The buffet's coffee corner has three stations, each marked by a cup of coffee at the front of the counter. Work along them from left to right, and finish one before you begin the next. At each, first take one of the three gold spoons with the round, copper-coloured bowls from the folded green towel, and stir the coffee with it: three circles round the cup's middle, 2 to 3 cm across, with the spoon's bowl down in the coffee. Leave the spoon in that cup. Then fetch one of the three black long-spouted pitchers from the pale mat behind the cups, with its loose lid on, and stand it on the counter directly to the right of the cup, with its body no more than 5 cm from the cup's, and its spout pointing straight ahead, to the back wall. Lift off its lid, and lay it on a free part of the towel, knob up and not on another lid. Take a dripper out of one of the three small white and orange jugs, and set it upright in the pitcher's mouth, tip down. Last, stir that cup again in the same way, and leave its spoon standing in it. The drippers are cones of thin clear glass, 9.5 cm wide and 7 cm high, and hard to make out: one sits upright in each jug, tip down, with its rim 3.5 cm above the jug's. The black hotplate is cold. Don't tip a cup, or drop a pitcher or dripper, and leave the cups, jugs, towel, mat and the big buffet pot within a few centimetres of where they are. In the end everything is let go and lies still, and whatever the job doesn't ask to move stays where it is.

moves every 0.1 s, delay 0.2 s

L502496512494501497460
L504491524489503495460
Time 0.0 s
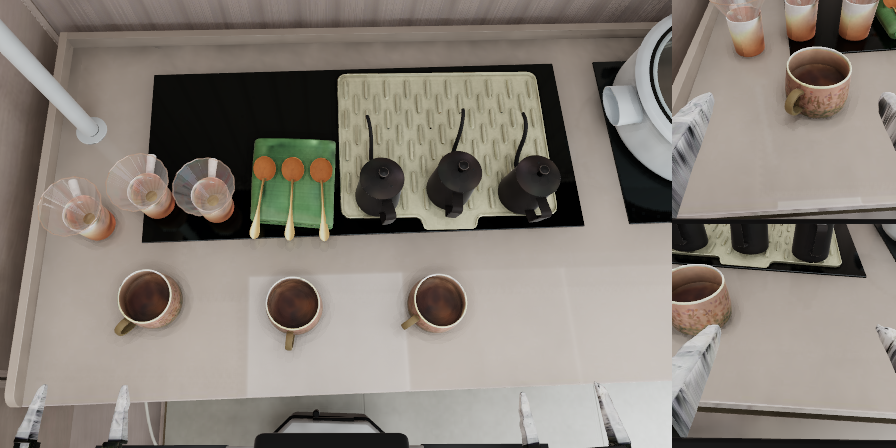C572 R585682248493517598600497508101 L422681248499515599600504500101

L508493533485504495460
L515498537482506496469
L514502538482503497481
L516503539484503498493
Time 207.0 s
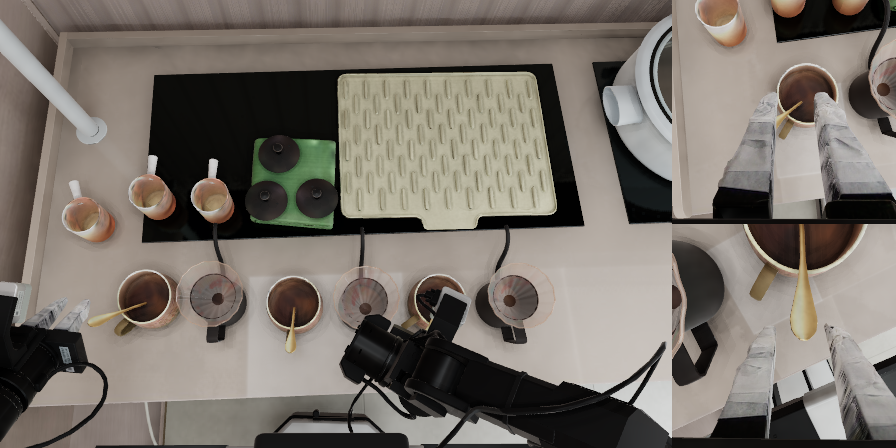C572 R541695265519592535590498457034 L423662274506568574600500492024

R503505503500500499492
R503503502500500499492
R502501501500501499495
R502501501
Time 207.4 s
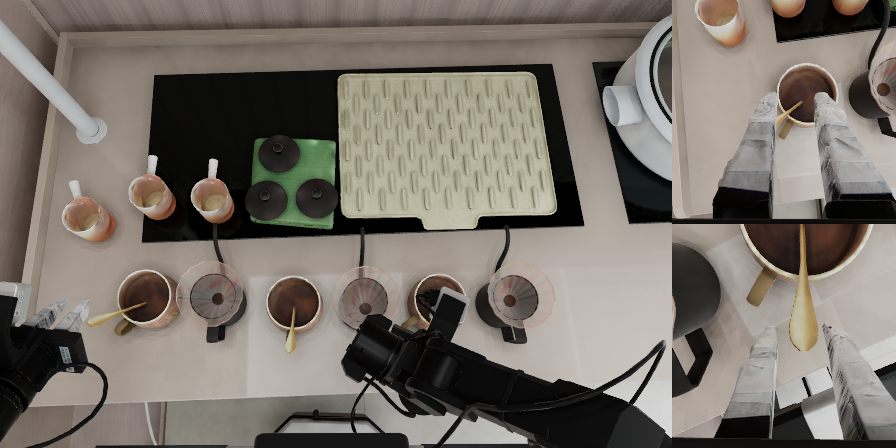C572 R541697266519592535591497458030 L423662274506568574600500492024

R501501501
R501501501
R501501501500500500473
R501500501500500500473
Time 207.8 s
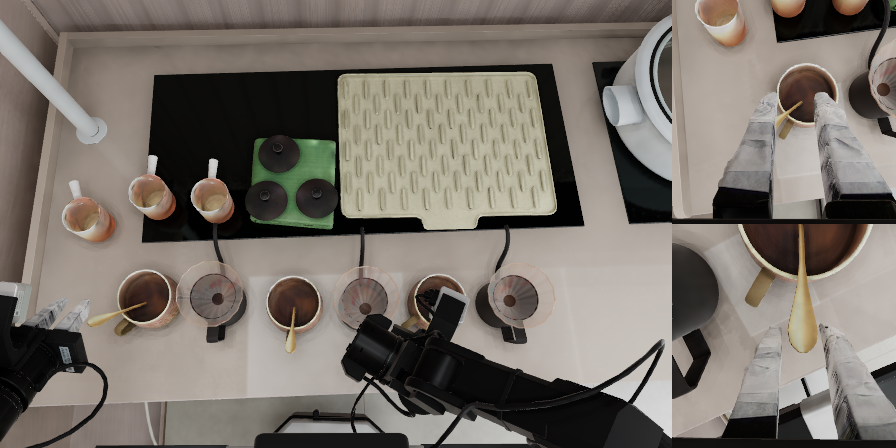C572 R541697266520592535591497458028 L423662274506568574600500492024

R500500501500500500484
R500500501500500500485
R501500500500500500485
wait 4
R500493501497501502490
R500486502495502505490
R501483505491504510490
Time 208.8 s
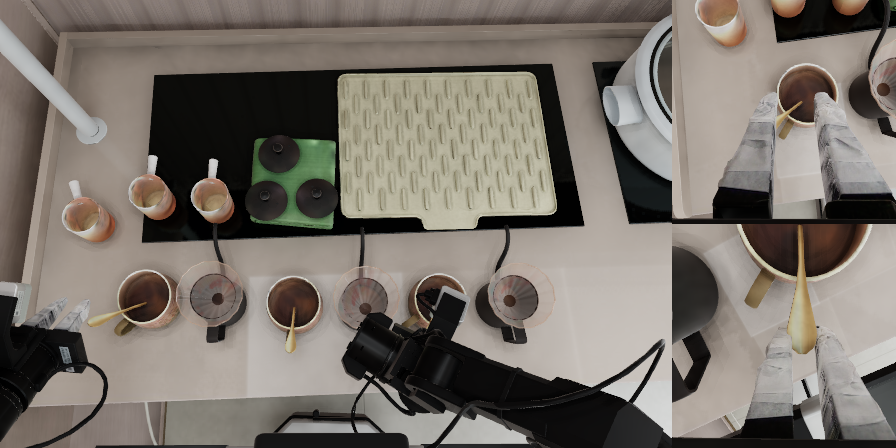C572 R542697266520592534590496457017 L423662274506568574600500492024

R503482507489504513490
R505483511489506513490
R506484511489506513490
R506486511489505513490
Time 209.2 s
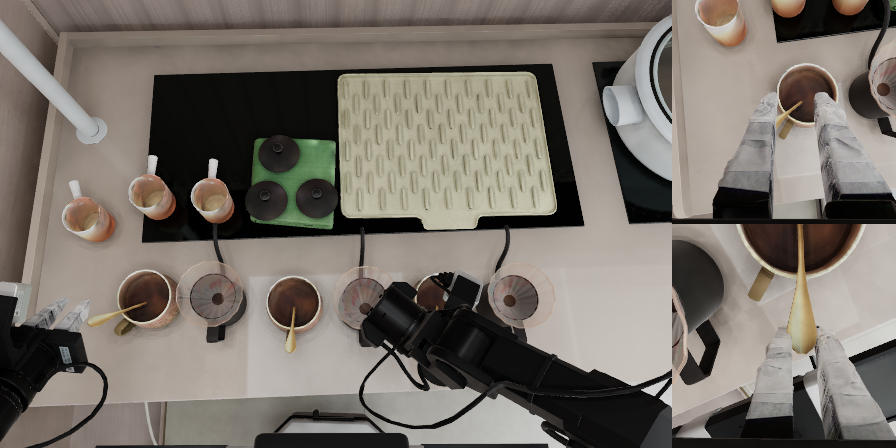C572 R543692267510598520589500454017 L423662274506568574600500492024

R507487511489506513490
R508488512488506513490
R508490513488506512490
R509492513488506512490
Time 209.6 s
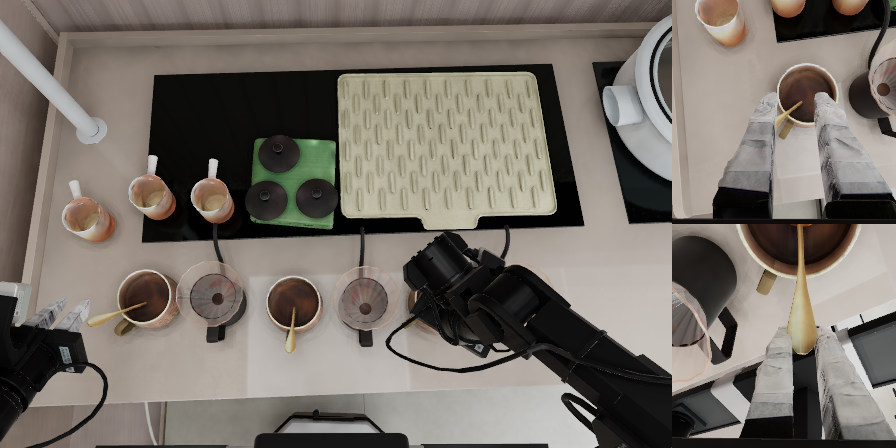C572 R545687271492600502585508448017 L423662274506568574600500492024

R509494512488505512490
R510495513488505512490
R510496513487505511490
R501498512492504506490
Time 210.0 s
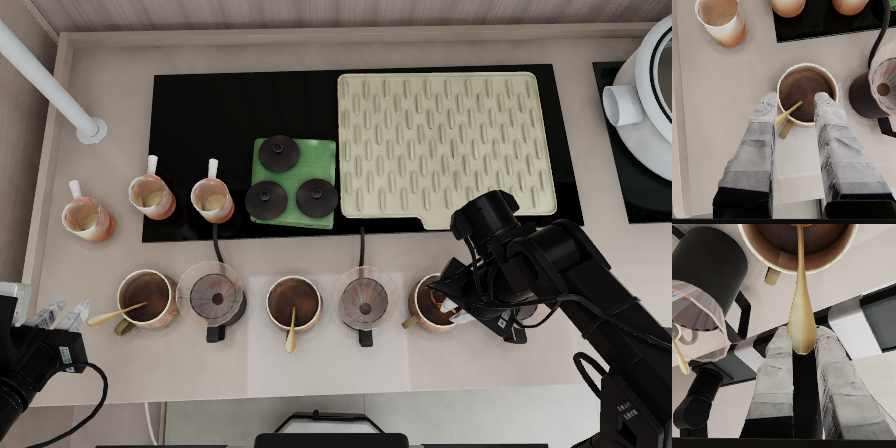C572 R548684275475596486580513441017 L423662274506568574600500492024

R492500511497502502490
R484499502
R483499495
R486499488
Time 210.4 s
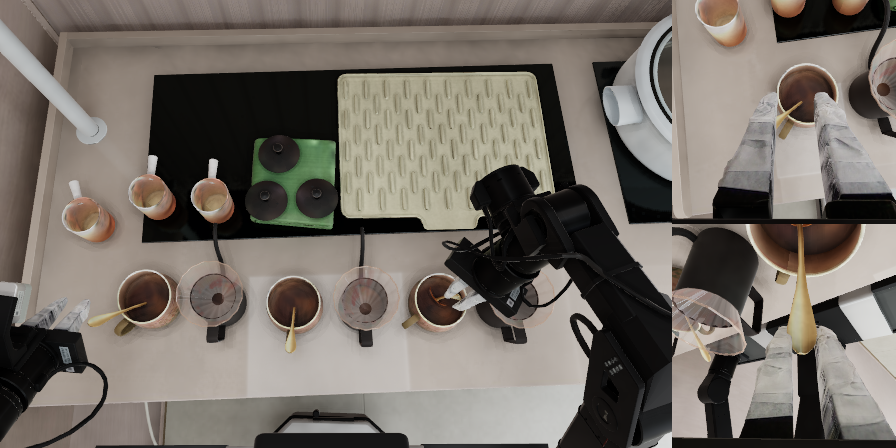C572 R549683279467592479577512437017 L423662274506568574600500492024

R490500485
R498498483
R503498483
R509498487
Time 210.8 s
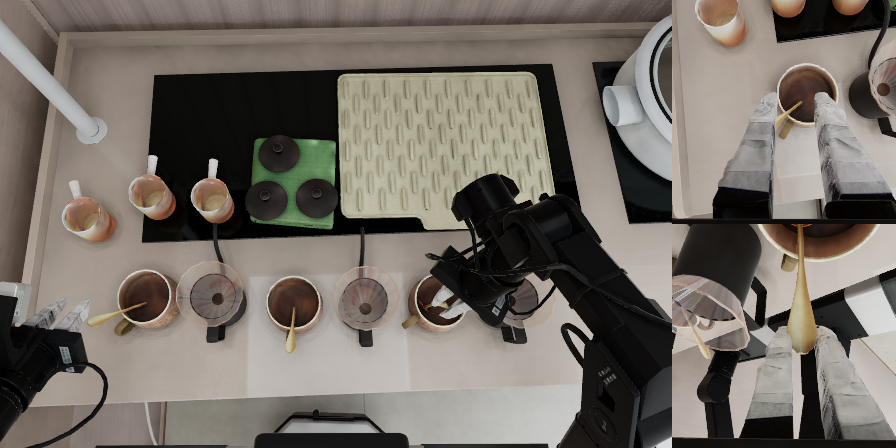C572 R545684275468592478577512437017 L423662274506568574600500492024

R513499491
R515499499
R514499504
R510499510
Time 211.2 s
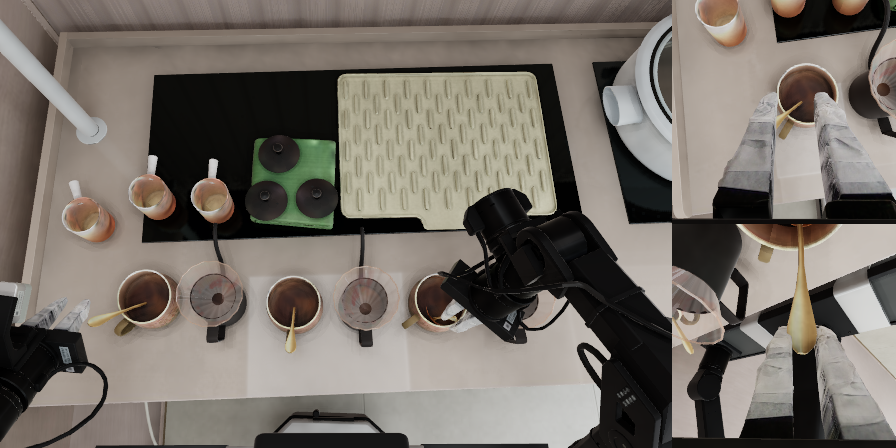C572 R548684271468592478577512438017 L423662274506568574600500492024

R506499514
R498500516
R493500516
R488499512
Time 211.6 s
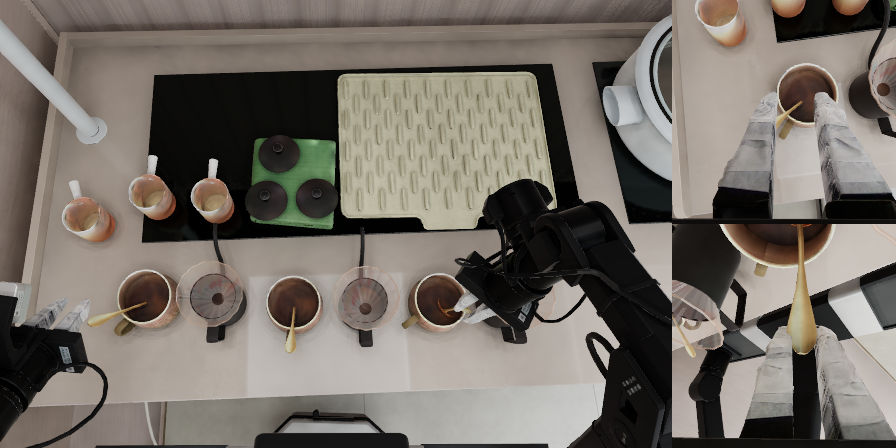C572 R552683275467592478577513437017 L423662274506568574600500492024

R484500507
R482499499
R482499494
R486499489
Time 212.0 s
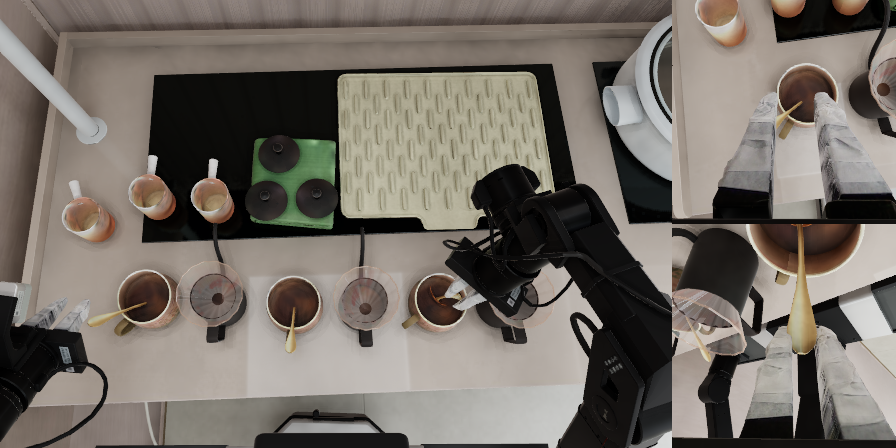C572 R549683279467592478576512437017 L423662274506568574600500492024

R490500485
R498499483
R504498483
R510498487
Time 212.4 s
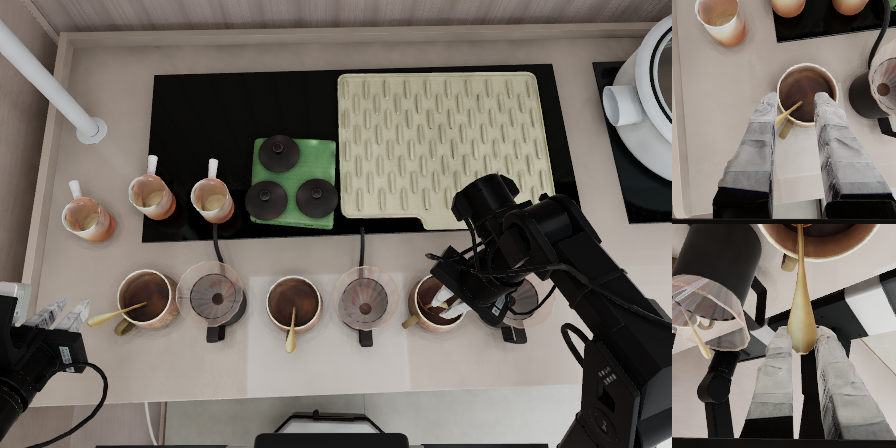C572 R544684275467592478577512437017 L423662274506568574600500492024

R513498491
R514499500
R514499505
R510499510
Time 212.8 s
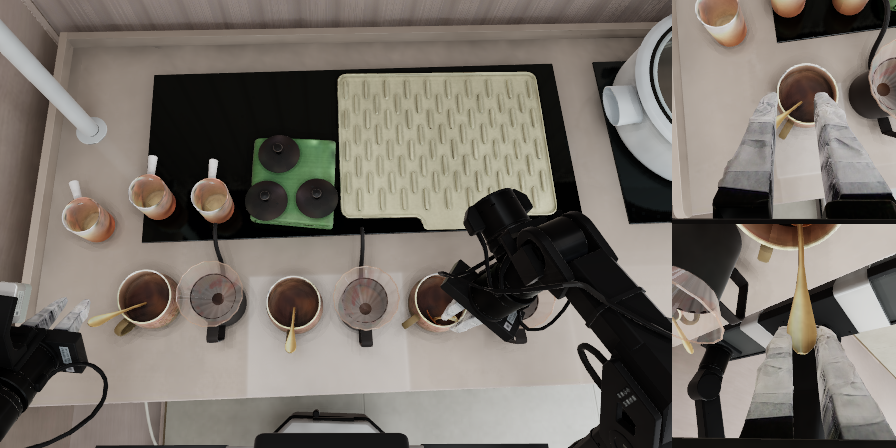C572 R548684271468592478577512438017 L423662274506568574600500492024

R506499514
R498500516
R493500516
R488500511
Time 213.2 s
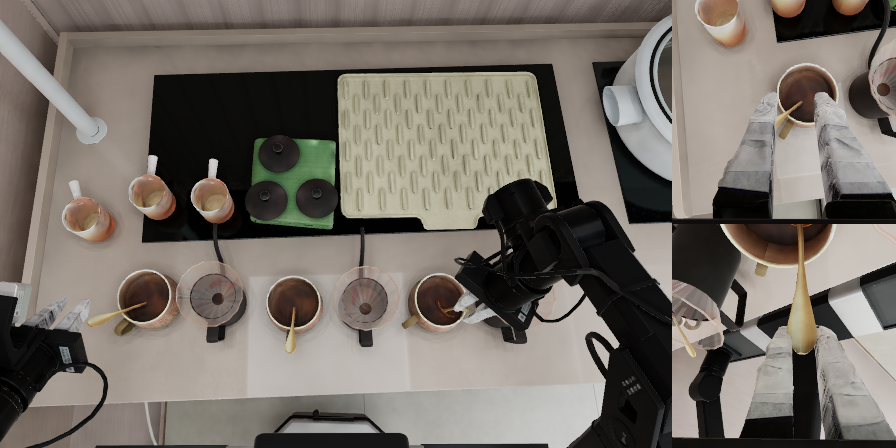C572 R552683275467592478577513437017 L423662274506568574600500492024

R484500507
R482499499
R482499494
R486499489
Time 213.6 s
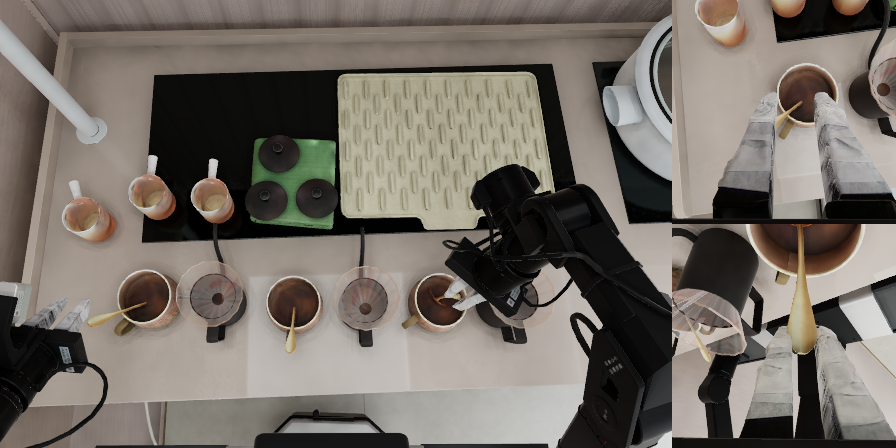C572 R549683279467592479576512437017 L423662274506568574600500492024

R491500485
R499498483
R504498483
R509498487
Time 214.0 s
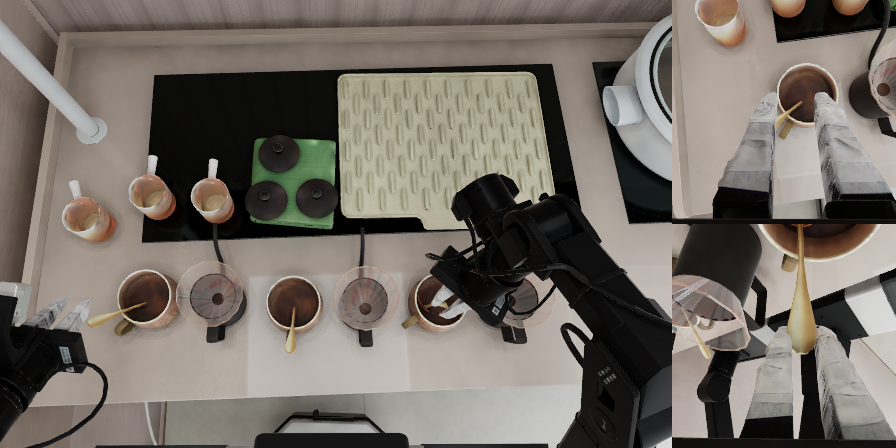C572 R545684275467592478577512437017 L423662274506568574600500492024

R512499491
R514499499
R514499505
R510499510
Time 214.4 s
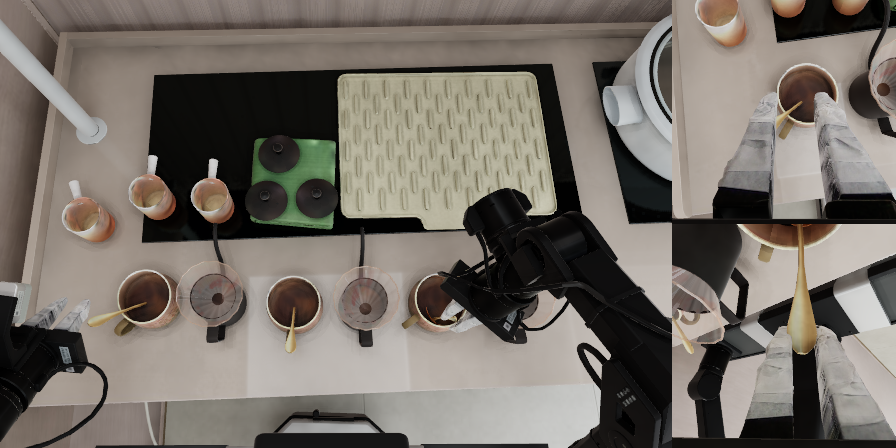C572 R548684271468592478577512438017 L423662274506568574600500492024

R506499514
R499500516
R494500516
R488500511
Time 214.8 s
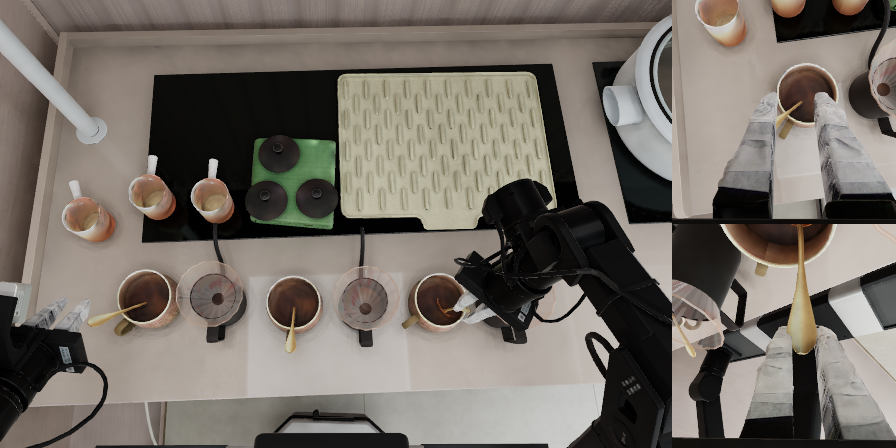C572 R552683275467592478577513437017 L423662274506568574600500492024

R484500507
R482499499
R482499495
R492501486506498495490
